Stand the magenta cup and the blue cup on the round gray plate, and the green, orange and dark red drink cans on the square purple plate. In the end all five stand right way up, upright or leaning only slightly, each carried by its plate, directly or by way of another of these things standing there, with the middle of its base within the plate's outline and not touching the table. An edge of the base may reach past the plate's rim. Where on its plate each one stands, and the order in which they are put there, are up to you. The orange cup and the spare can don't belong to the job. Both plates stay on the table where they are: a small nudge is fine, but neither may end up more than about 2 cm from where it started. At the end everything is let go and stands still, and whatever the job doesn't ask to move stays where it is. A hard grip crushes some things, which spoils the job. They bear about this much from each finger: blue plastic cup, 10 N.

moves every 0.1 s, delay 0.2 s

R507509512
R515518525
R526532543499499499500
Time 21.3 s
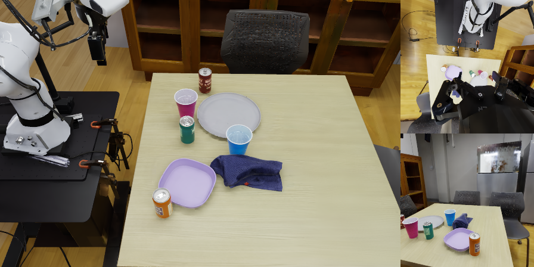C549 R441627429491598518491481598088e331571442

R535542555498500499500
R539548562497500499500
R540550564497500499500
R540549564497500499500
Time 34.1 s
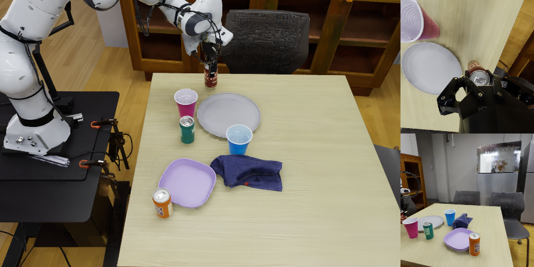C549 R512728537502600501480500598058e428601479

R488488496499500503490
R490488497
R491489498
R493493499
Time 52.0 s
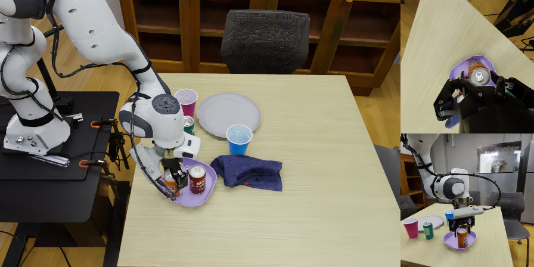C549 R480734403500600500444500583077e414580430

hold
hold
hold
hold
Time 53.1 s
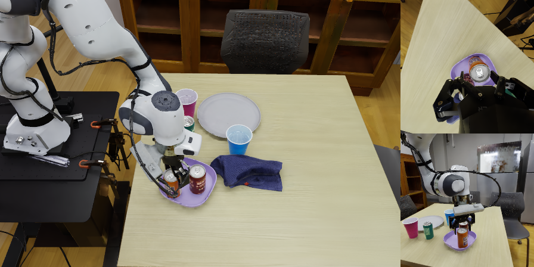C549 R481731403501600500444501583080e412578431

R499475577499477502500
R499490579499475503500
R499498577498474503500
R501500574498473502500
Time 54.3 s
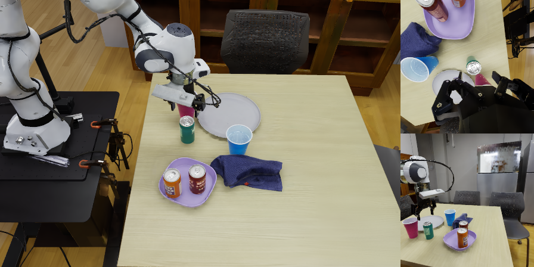C549 R488718464502600503407501536088e404572448

R503500495497500502500
R502500495497500502500
R502500495498501502500
R501500496
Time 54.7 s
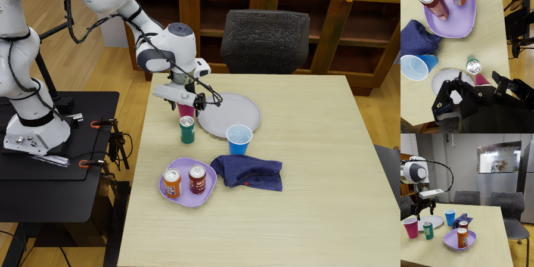C549 R488718464501600502406500535088e405572448

R501500497
hold
hold
hold
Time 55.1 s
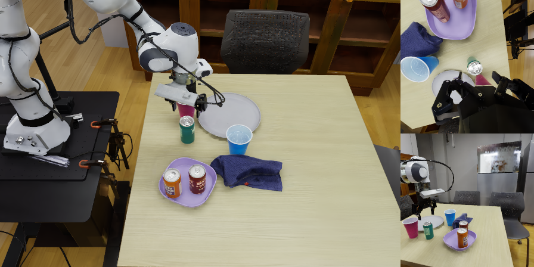C549 R489718463500600500407500536088e406572448

hold
R499513501
R499525501
R500538502
R503547502
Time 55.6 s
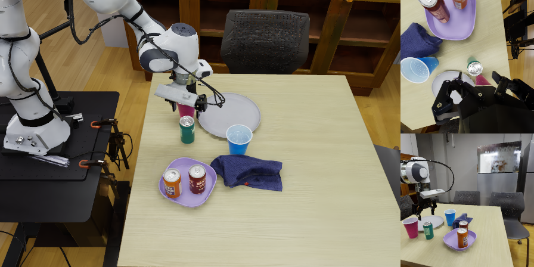C549 R489719463499600500407499536088e407573448

R505546503
R506541503
R507527503
R507514503
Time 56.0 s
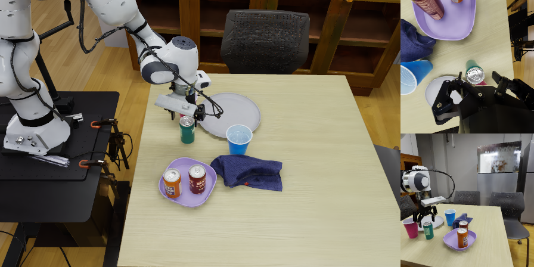C549 R487729463498600500407498536088e413577448

R507504503500500497500
R506499503500500497500
R505498503500500497460
R504499502500500497460
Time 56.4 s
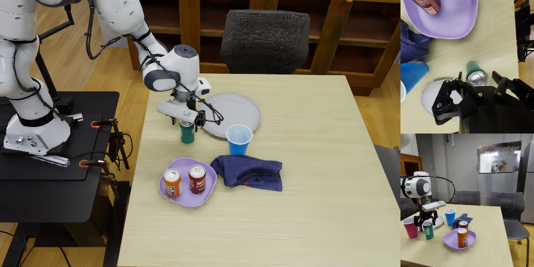C549 R488736463497600500407497536088e419581448

R502499502500500497460
R501500501500500498460
R498500500500500499467
R497501499500500500473
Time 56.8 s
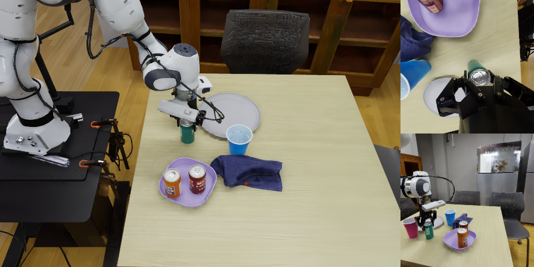C549 R489736463499600500407499536063e419581449

R497500499500500500472
R497500499500500500472
R497500499
R497500499
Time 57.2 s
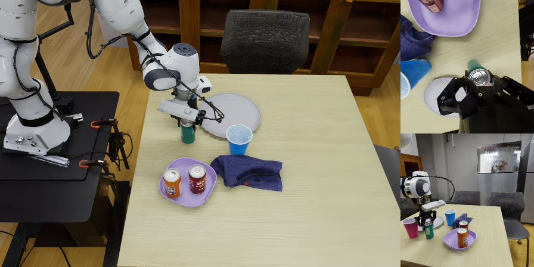C549 R490736464500600500407500536058e419581449

R497501499
R498501499
R498501499
R498501499
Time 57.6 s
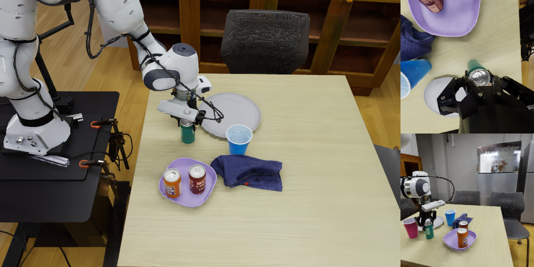C549 R489736464500600500407500536058e418581449

R498500499
R498499499
R498491499
R498483499
R498469499
R500456500
R502457501
R502464502
R501475504
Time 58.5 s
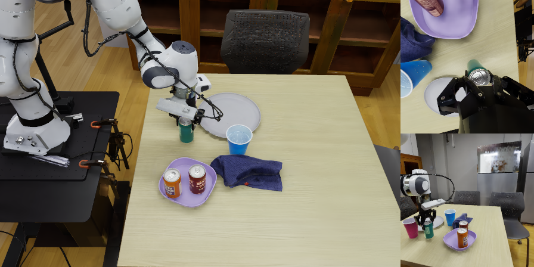C549 R488732463500600499407500536058e416579449

R500484505
R501487505
R502489505
R503491503
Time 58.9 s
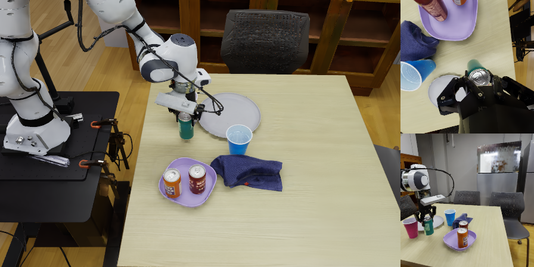C549 R488727462500600498407501536058e412576449

R503494501
R502498499
hold
R501502500
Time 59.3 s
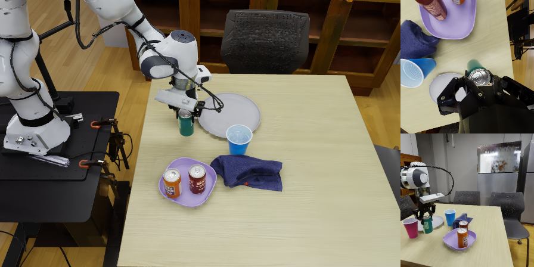C549 R489724464500600499407500537058e410575449

R501502501
R501502501
R501502501
R501502501
R501502501
R501502501
R501502501
R501492489500498500490
R500481478500496500490
R499470456500490500490
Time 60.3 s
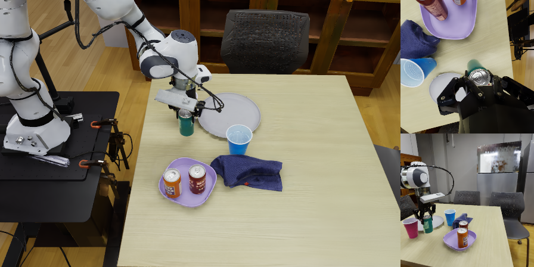C549 R489724463500600500407500536058e410575448

R498461439500484500490
R496458427500480499490
R493460423500477499490
R490481426500477499490
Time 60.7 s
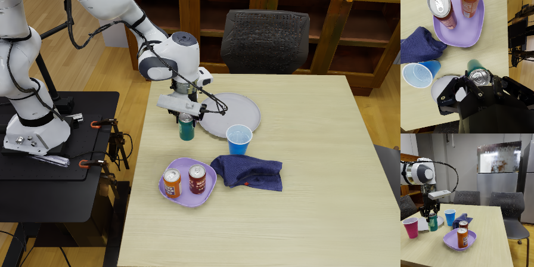C549 R489718451499600500403499525058e406573445

R489502429500478499490
R490529447500484500490
R493549464500490500490
R499557482500495499490
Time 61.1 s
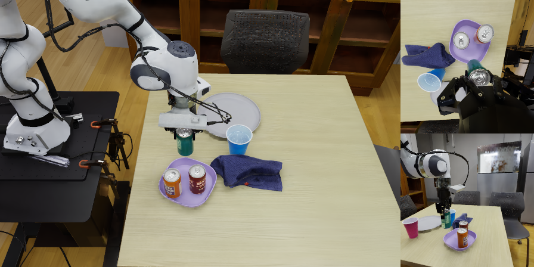C549 R488713428499600500400499503058e402571439

R502558493499497498490
R504546496499498498490
R506533495498498498490
R508519493497498498490
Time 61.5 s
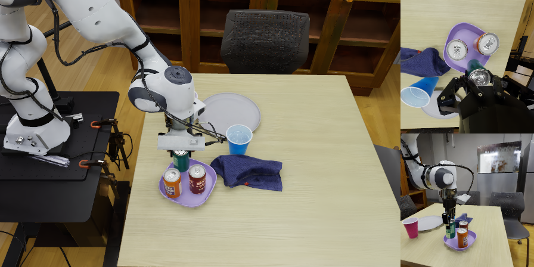C549 R485725423498600502400498498058e408575435

R509509492497499497490
R508505492497499497490
R507504493497499497490
R506504493497499498490
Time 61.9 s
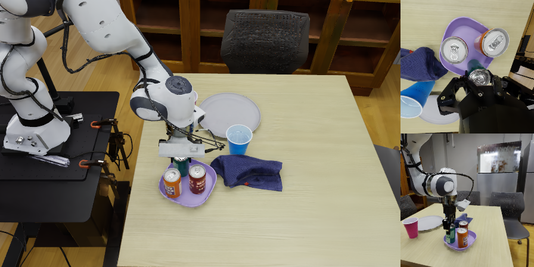C549 R485733423498600503400498498058e414579433

R506504494497499498490
R506504494497499498490
R505504494497499498490
R505503494497499498519
R505503494497499498519
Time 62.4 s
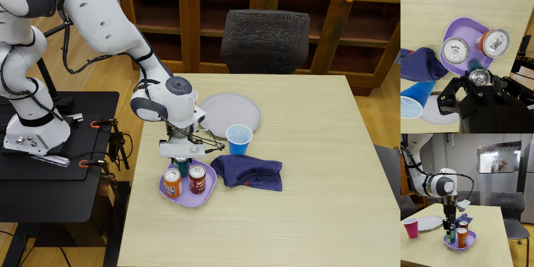C549 R485734423498600503400498498058e415580433

R504502495498500498519
R503502497499500499511
R500503499
R499503500
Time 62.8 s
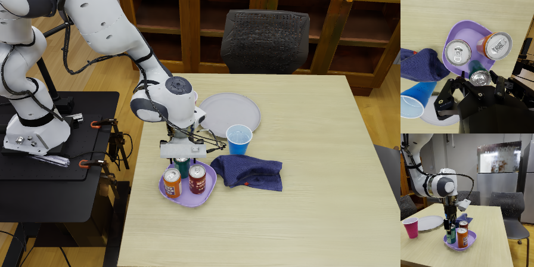C549 R487734422500600501400500496075e415580433

R499503501
hold
hold
hold
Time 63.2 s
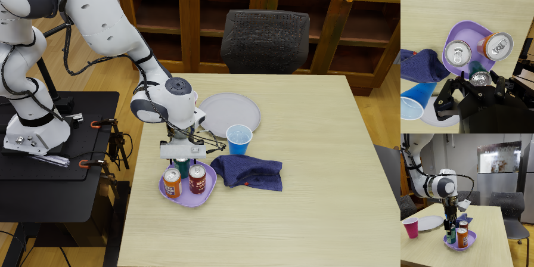C549 R487735422500600500400500496077e416580433

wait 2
R500480500
R500461500
R505436506493499500511
R507415513487498501511
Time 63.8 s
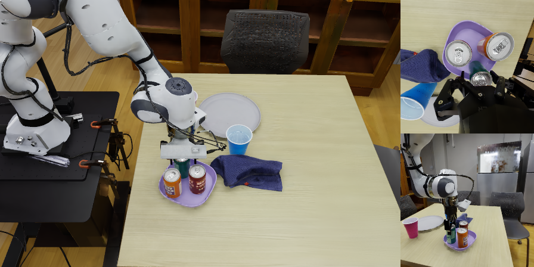C549 R488734421501600500400501496077e415580434

R521418530477496500508
R532430544470495499500
R541461552465494498500
R547489553463494498500
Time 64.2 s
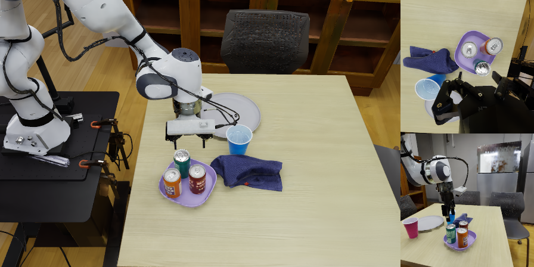C549 R494715425502599485400501493088e407574440

R553510548462495497500
R560524545462496496500
R566530544463496495500
R570532546463496494500
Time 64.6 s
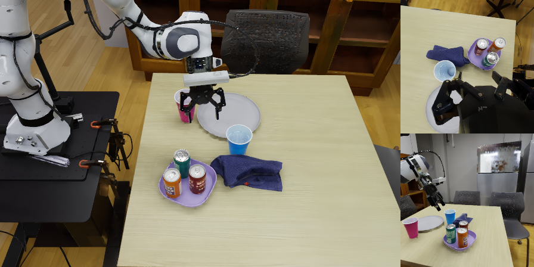C549 R507707444509586451401501483088e411577454

R564528541469497495500
R557523536475498496500
R540514519484500497500
R525506504491502499500
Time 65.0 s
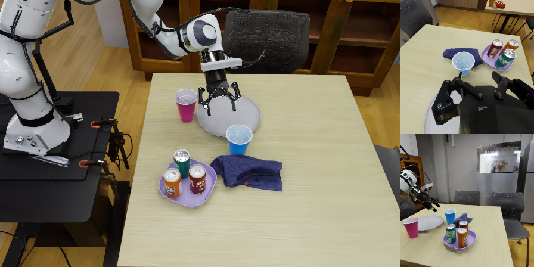C549 R523716460518565426403500476088e427594471

R514499494495503500500
R506494491497503501500
R502493492498503501500
R498495494498502502500
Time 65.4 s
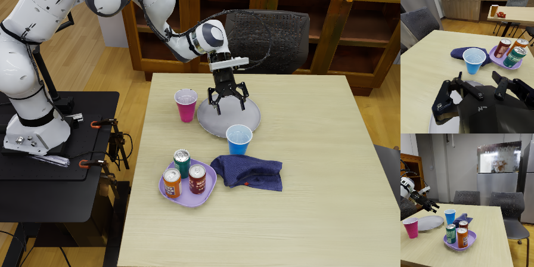C549 R531720464521557421403501475088e432606478

R497498496
R497500497
R497502499
R498502500
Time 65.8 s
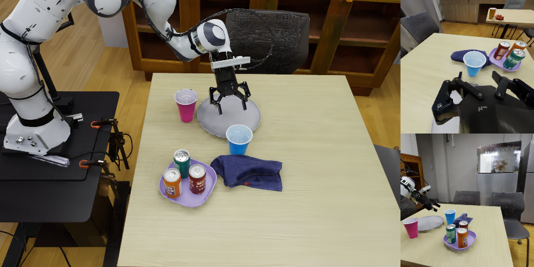C549 R532718463520555419403501477088e432607478

R498502501
R498501501
R498501502
R498501502
